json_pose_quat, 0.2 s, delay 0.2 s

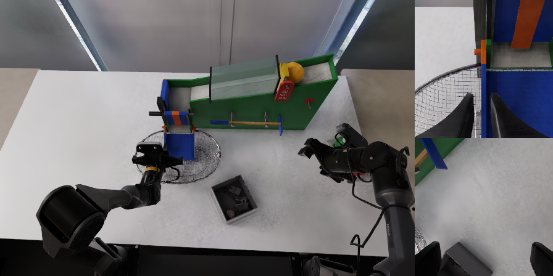R 287 -275 204, 33 26 -91, -47 -78 -40, 82. L 356 199 103, 89 3 -46, 3 -100 -1, 17. Camera 3 0 875, 46 5 -89, 6 -100 -2
{"right": {"position": [0.287, -0.275, 0.204], "rotation": [0.176, -0.936, 0.277, -0.124], "gripper": 0.082}, "left": {"position": [0.356, 0.199, 0.103], "rotation": [0.011, -0.855, -0.011, -0.518], "gripper": 0.017}}

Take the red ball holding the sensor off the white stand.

{"right": {"position": [0.297, -0.324, 0.178], "rotation": [0.118, -0.942, 0.286, -0.131], "gripper": 0.083}}
